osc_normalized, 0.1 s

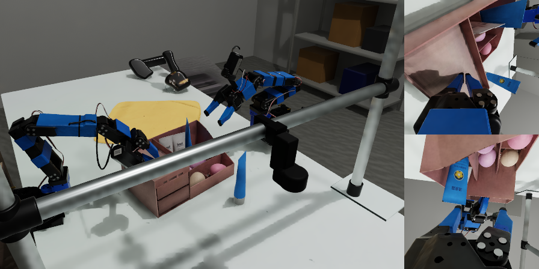R -5 -122 163, 1 87 -49, -99 -6 -13, 50. L -55 60 115, -15 -69 -71, -15 -69 71, 6. Camera -674 271 554, 76 -41 -51, -47 -88 0

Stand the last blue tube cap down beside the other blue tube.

[-0.157, 0.022, 0.049, -0.037, -0.006, 0.188, 0.26, 0.000, 0.000, 0.000, 0.000, 0.000, 0.000, 0.90]
